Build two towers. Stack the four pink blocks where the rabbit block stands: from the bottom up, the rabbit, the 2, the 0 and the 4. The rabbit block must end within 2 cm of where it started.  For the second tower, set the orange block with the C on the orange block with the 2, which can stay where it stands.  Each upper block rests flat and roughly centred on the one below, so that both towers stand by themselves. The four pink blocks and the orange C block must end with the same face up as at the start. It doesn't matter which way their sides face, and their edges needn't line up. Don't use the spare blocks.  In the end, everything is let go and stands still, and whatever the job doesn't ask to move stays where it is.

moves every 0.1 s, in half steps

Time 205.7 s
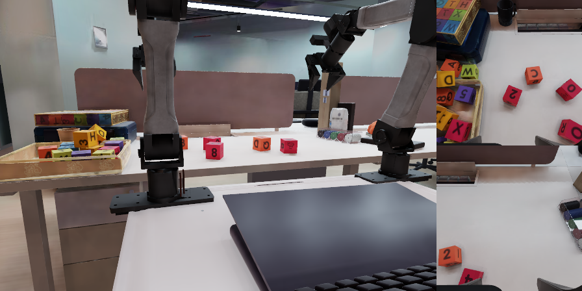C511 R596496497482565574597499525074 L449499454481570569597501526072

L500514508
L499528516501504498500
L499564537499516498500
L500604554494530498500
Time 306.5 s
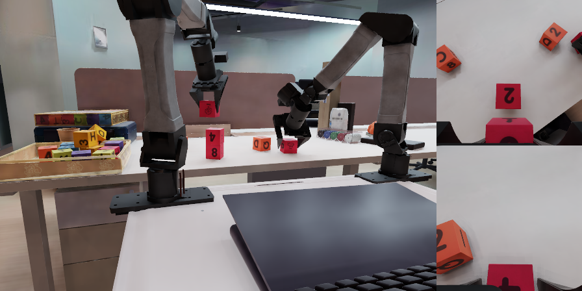C511 R568551490496564577600499506074 L492516452515583554596501471046

L501516504500502500490
L501510504
L501508502
L501506498
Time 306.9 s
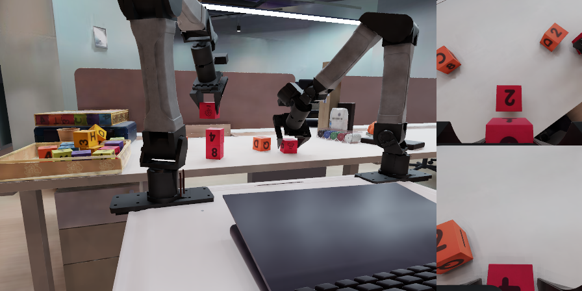C511 R568551490496564577600499506074 L492518453516582554596501471046

L501504496
L501504496
L501504496
L501504496
hold
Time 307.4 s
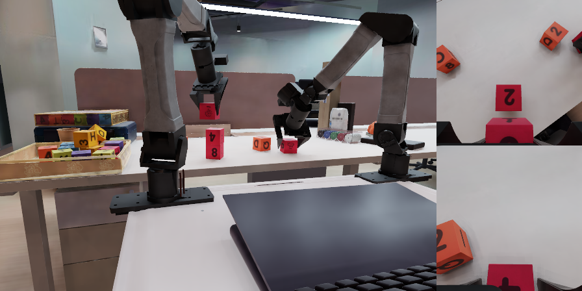C511 R568551490496564577600499506074 L492518453516583554596501471046

hold
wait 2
L502478507
L505458512
L506446521
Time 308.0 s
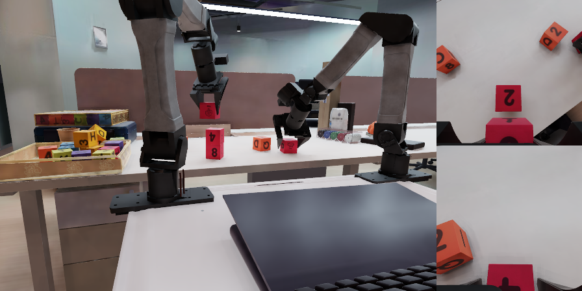C511 R568551490496564577600499506074 L493517454516583554596501471046

L510440524
L509482519
L507524512
L503540503493500502490
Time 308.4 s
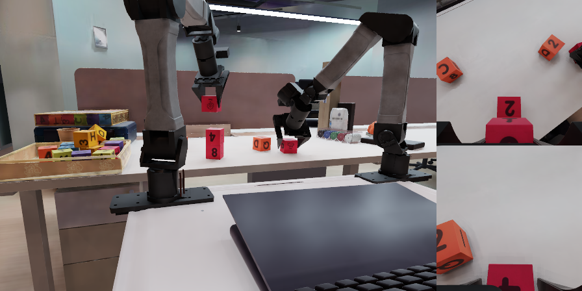C511 R568551490496564577600499506074 L494513458516581556596501471046

L503538503
L503520503
L504506507
L504500507
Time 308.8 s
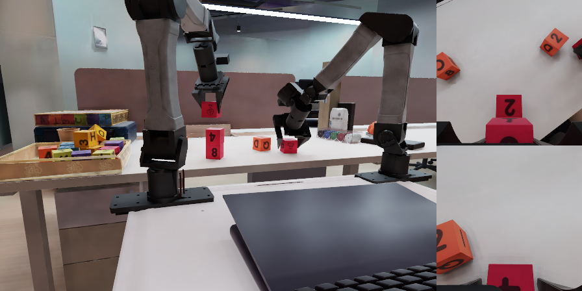C511 R568551490496564577600499506074 L494517458516583554596501471046

L503502505
L503502503
L504502501
L502504501
